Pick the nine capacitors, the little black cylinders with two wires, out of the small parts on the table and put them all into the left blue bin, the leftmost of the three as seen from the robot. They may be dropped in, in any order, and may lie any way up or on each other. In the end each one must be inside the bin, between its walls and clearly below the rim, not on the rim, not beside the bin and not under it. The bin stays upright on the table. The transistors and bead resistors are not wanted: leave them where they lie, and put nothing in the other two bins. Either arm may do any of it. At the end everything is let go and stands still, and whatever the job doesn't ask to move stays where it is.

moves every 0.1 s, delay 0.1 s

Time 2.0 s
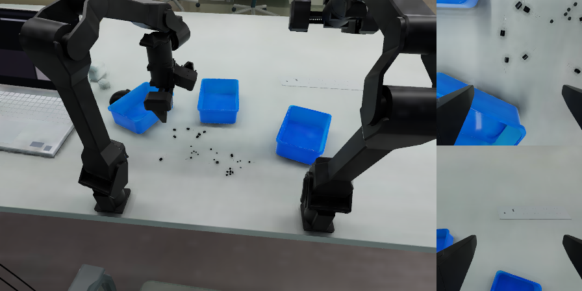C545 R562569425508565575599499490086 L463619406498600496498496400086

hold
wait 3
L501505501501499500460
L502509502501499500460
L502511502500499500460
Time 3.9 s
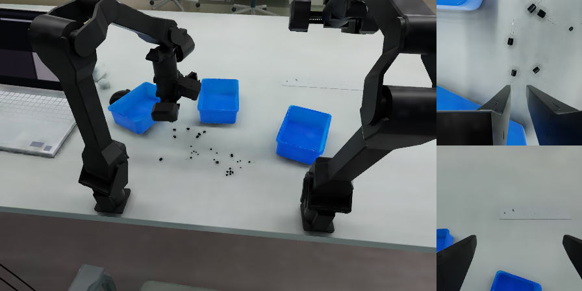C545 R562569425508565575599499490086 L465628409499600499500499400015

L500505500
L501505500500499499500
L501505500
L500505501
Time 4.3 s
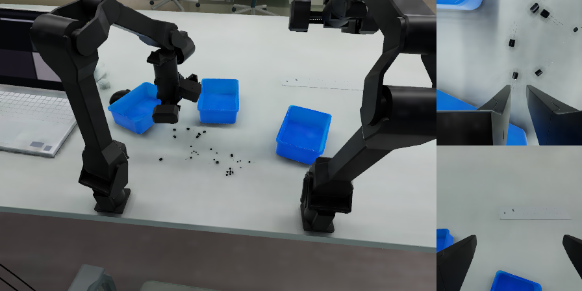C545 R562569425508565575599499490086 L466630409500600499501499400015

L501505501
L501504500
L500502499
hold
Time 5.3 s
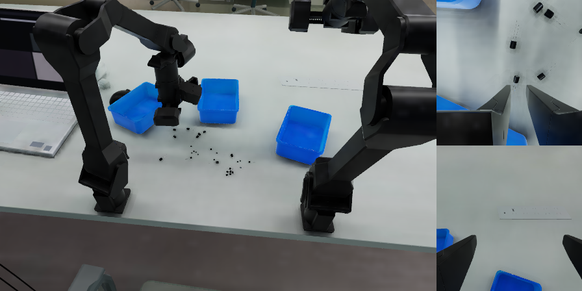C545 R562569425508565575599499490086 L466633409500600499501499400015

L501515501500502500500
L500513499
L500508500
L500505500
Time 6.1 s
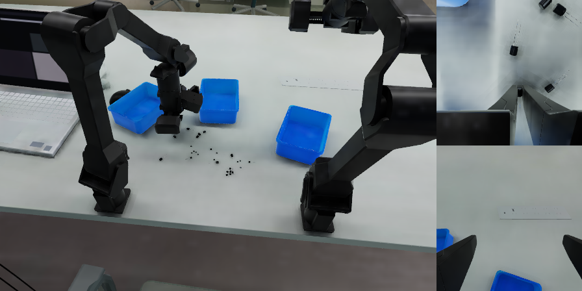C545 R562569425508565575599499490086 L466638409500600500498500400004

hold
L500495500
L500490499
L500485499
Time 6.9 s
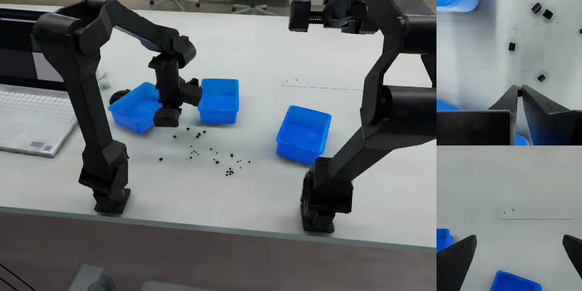C545 R562569425508565575599499490086 L466632409500600499498499400004

L500484500
L500485500
L500487500
L500492501
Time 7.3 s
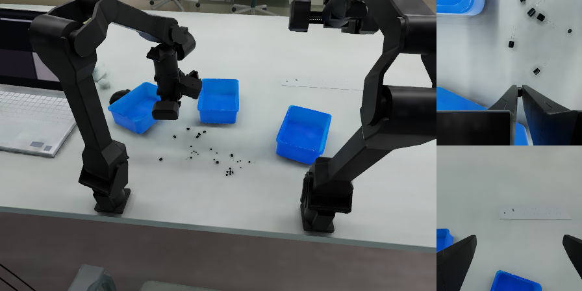C545 R562569425508565575599499490086 L466626409500600499498499400004

L500498500
hold
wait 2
L494498507500497500497
L477494523500490500497
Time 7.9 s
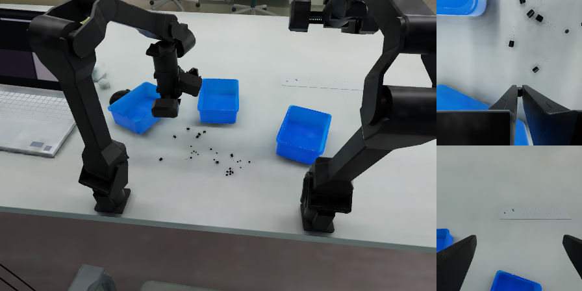C545 R562569425508565575599499490086 L466625410500600499499499400004

L457491539500482500497
L442490545500477501497
L440491538500478500497
L456494523500485500497
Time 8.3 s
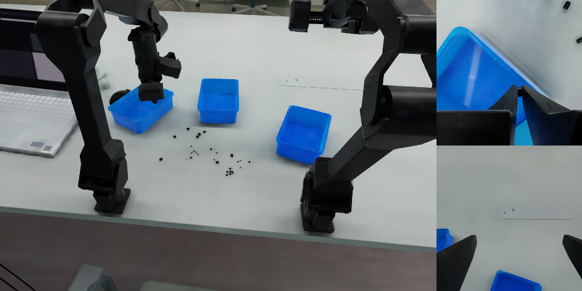C545 R562569425508565575599499490086 L446621425500600499528499404004

L480498509500494500497
L496500502
hold
hold
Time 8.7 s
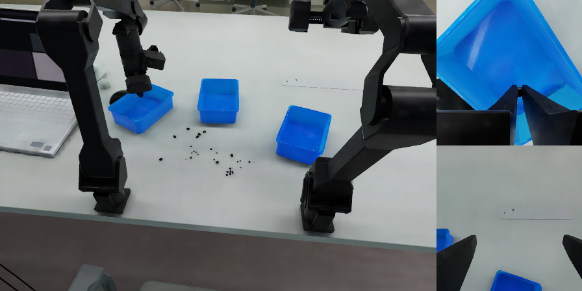C545 R562569425508565575599499490086 L441621427500600499533499405004

hold
hold
L500498500500500500514
L500497499500500500513
L501498500500500500511
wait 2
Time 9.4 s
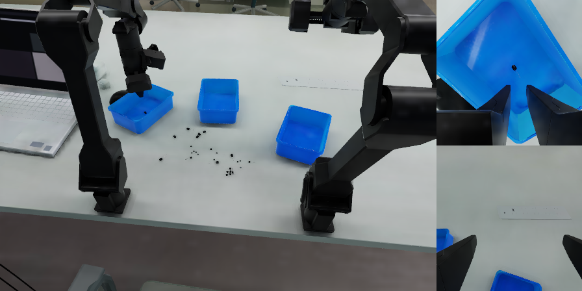C545 R562569425508565575599499490086 L441620427500600499532499405014

hold
hold
L505501499500502500500
L520503496500508500500
L539507489500515500500
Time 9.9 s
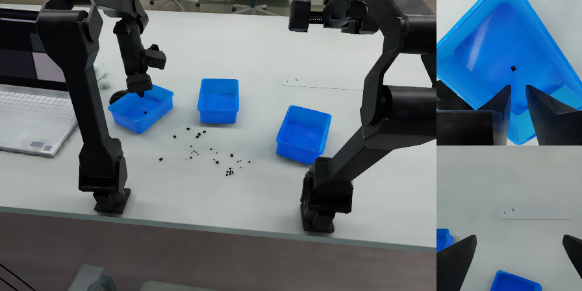C545 R562569425508565575599499490086 L444621427500600499529499404014

L553509482500520500500
L558510476501523500500
L557510470500524500500
L550509468500522500500
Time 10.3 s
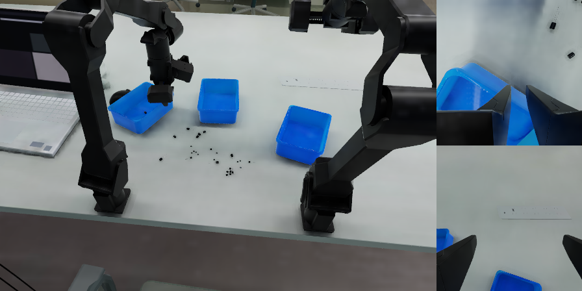C545 R562569425508565575599499490086 L463624420499600499503499400014

L538508472500518500500
L522505482500511500500
L509502492500505500500
L501501498
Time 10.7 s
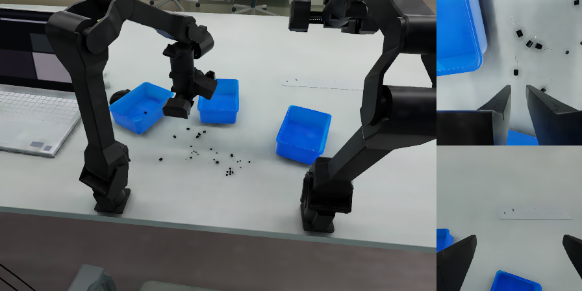C545 R562569425508565575599499490086 L476626410499600499481499402014

hold
hold
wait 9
L501506500
L501511501
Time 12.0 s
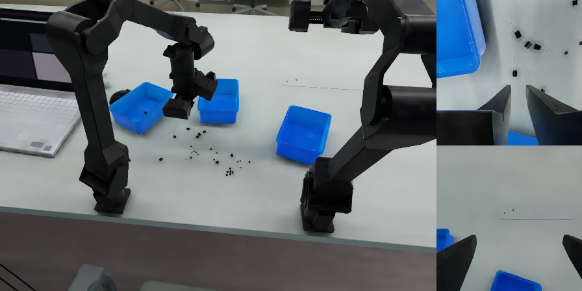C545 R562569425508565575599499490086 L476627410499600500480500402014

L500515501
L500515500
L500515500
L499515501
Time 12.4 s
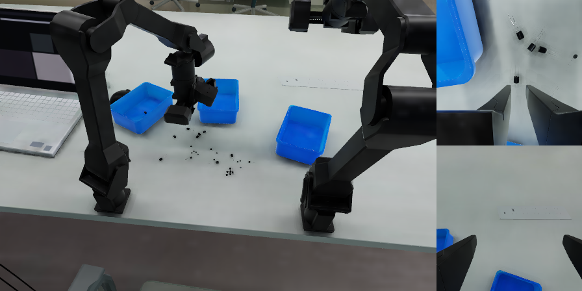C545 R562569425508565575599499490086 L476632410499600500480499402014

L499515500
L500515500
L500511500
L499507500
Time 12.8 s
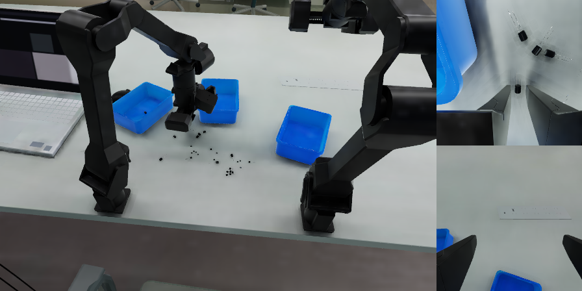C545 R562569425508565575599499490086 L476638410499600500480499402014

L499503500500499500486
L500501500500499500485
hold
hold
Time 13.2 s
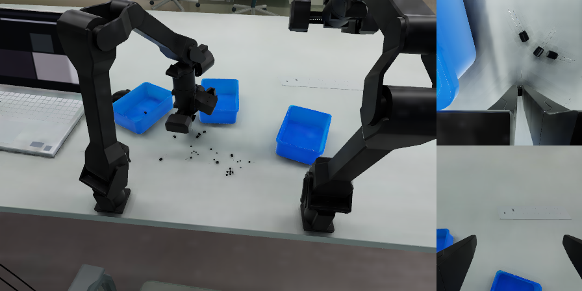C545 R562569425508565575599499490086 L476639410500600500481500402004

hold
L499495500
L500489500
L500485500
L500485500
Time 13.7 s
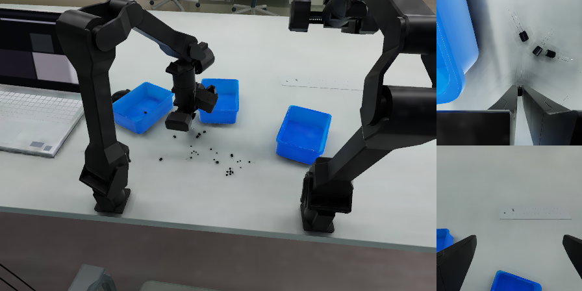C545 R562569425508565575599499490086 L476636410499600499481499402004

L500489500
L500488500
L499487499
L500484500
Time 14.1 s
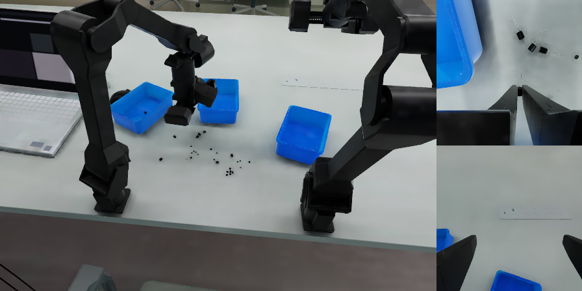C545 R562569425508565575599499490086 L476631410499600499481499402004

L500484501
L500488501
L500494500
hold
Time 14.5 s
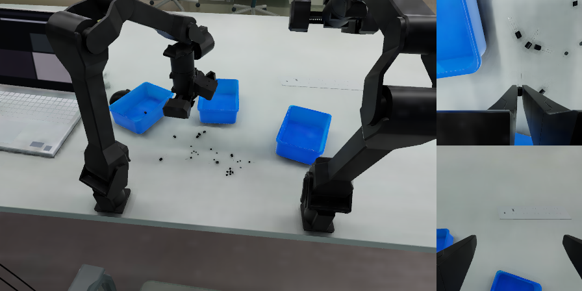C545 R562569425508565575599499490086 L476626410499600499481499402004

hold
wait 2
L494499505
L477495518501497500497
L456492530501494500497
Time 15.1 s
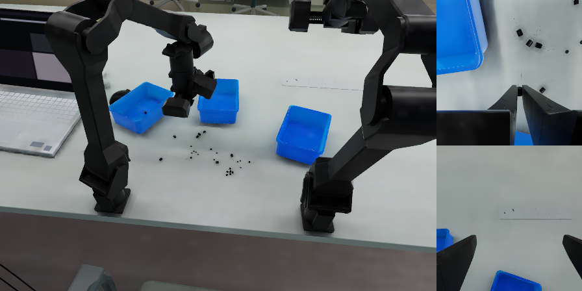C545 R562569425508565575599499490086 L473625413500600500483500402004

L439490535500493501497
L433490531500492501497
L438491522500493501497
L458494512500496500497
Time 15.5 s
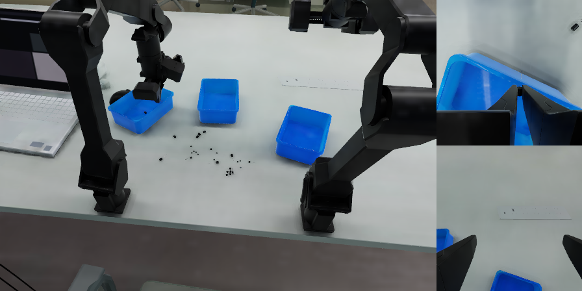C545 R562569425508565575599499490086 L451622424499600500492500400004

L482497505
L497500501
hold
hold
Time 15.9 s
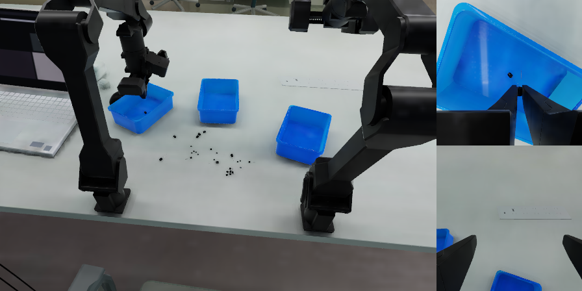C545 R562569425508565575599499490086 L444621426499600499494499400004

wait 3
L500498500500500500514
L500496500500500500513
L500498500500500500511
hold
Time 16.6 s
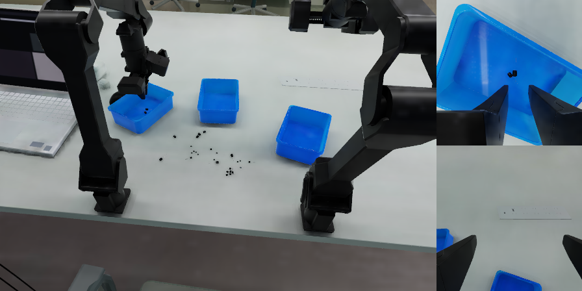C545 R562569425508565575599499490086 L444620426500600499494499400015

hold
hold
L507501496500505500500
L524505483500517501500
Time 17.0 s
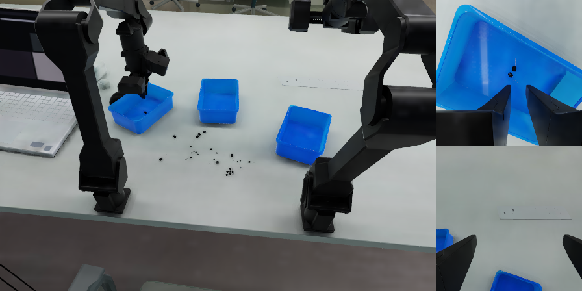C545 R562569425508565575599499490086 L444620426500600499494499400014

L543510468500532501500
L551514454500542501500
L546516449500544501500
L535515453500539500500
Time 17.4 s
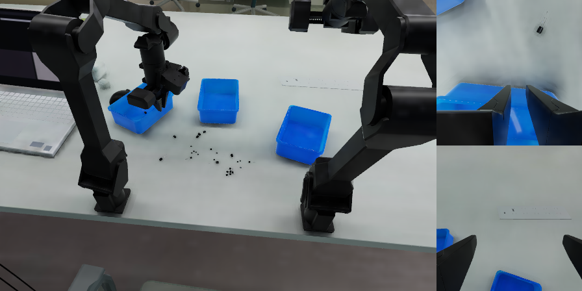C545 R562569425508565575599499490086 L462625410499600500444499417014

L520511468500526500500
L507505486500511500500
L501501497
hold
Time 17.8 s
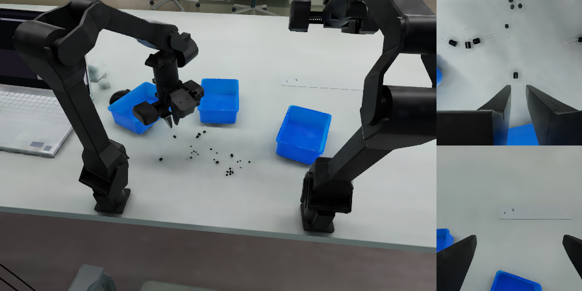C545 R562569425508565575599499490086 L467627402500600500427499432014

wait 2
L500506500
L499512500
L500515500
L500515500
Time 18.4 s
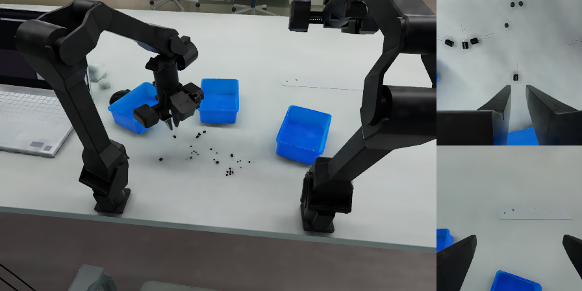C545 R562569425508565575599499490086 L467631402500600500427500432014

L500516501
L500516501
L500515501
L499510500
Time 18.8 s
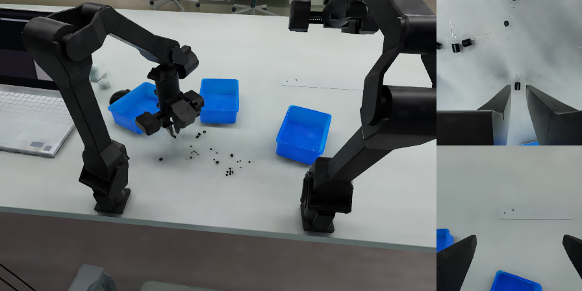C545 R562569425508565575599499490086 L467636402500600500427500432014

L500506500
L500505499
L500504500500500500486
L499501501500500500486
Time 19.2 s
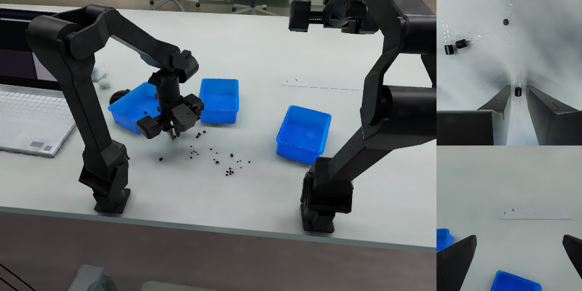C545 R562569425508565575599499490086 L467638402499600500427499432004

L500498501
L502497502
L502498501
L501493500
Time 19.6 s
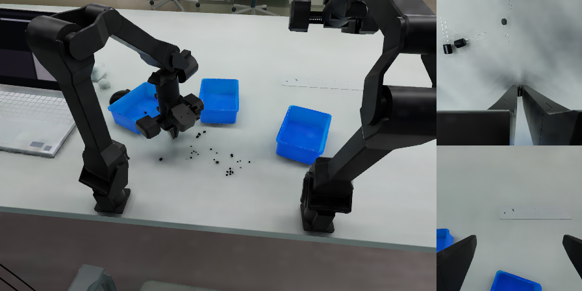C545 R562569425508565575599499490086 L467638402499600500427499432004

L500488500
L500485500
L500485500
L500489500
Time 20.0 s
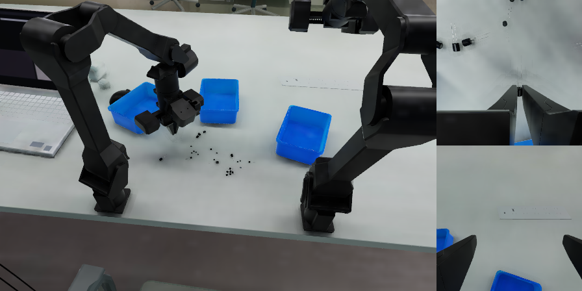C545 R562569425508565575599499490086 L467633402499600500427499432004

L500488501
L500487500
L500485500
L500485500
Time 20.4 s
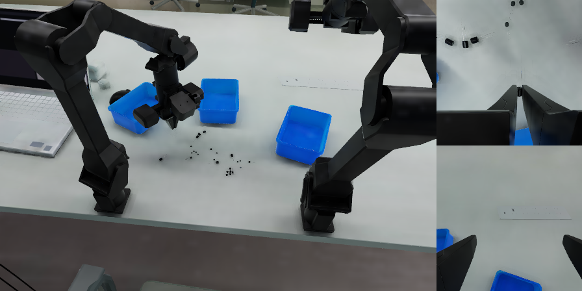C545 R562569425508565575599499490086 L467628402499600500427499432004

L500488500
L501494500
hold
hold
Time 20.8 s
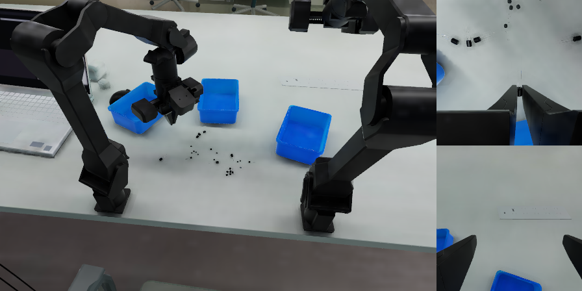C545 R562569425508565575599499490086 L467625402499600500427499432004

hold
L497499504500497500497
L491498512500487500497
L483495523500474500497
L474493531500463499497
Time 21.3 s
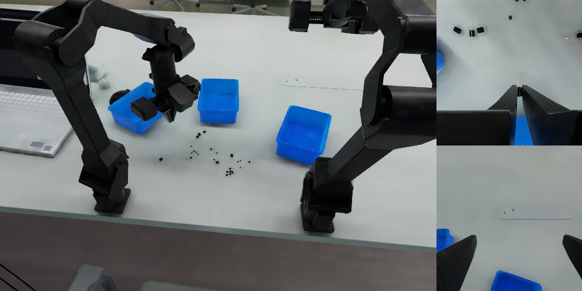C545 R562569425508565575599499490086 L465624405499600500435499424004

L466493535500456499497
L459493536500453499497
L457494532500455499497
L458495526500459499497
